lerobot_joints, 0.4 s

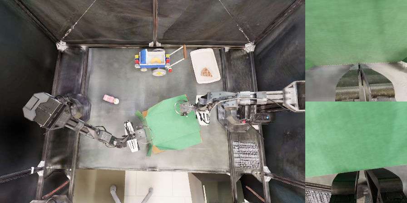R joints -4 -17 45 15 64 -10, -29 -235 97, -23 -1 -97, 97 0 -23, 0. L joints -30 16 35 71 29 -109, -121 56 16, 18 -61 -77, -96 -29 0, 0. Camera -144 -1 987, 21 1 -98, 2 -100 -1
{"right_j1.pos": -4.0, "right_j2.pos": -17.4, "right_j3.pos": 44.7, "right_j4.pos": 14.6, "right_j5.pos": 63.9, "right_j6.pos": -10.4, "right_grip.pos": 0, "left_j1.pos": -29.7, "left_j2.pos": 15.7, "left_j3.pos": 34.9, "left_j4.pos": 70.6, "left_j5.pos": 29.3, "left_j6.pos": -108.6, "left_grip.pos": 0}

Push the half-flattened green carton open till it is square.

{"right_j1.pos": -2.7, "right_j2.pos": -17.8, "right_j3.pos": 41.1, "right_j4.pos": 17.0, "right_j5.pos": 61.8, "right_j6.pos": -11.7, "right_grip.pos": 0, "left_j1.pos": -29.9, "left_j2.pos": 16.0, "left_j3.pos": 35.5, "left_j4.pos": 70.6, "left_j5.pos": 29.5, "left_j6.pos": -109.3, "left_grip.pos": 0}
